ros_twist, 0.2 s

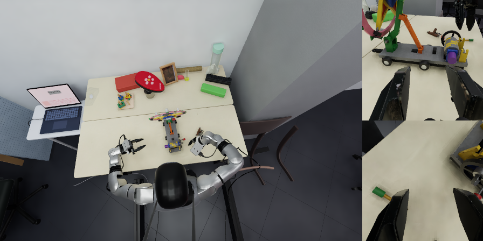R 228 -114 70, -16 49 -86, 64 71 29, 48. L 275 185 122, 33 -93 -15, -94 -33 1, 37. Camera 45 -41 994, 38 -2 -93, -9 -100 -2

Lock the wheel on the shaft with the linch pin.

right_twist: {linear: {x: -0.034, y: -0.035, z: -0.012}, angular: {x: -0.32, y: -0.38, z: 0.50}}
right_gripper: {position: 0.042}
left_twist: {linear: {x: 0.000, y: -0.004, z: -0.002}, angular: {x: -0.02, y: 0.01, z: -0.01}}
left_gripper: {position: 0.038}
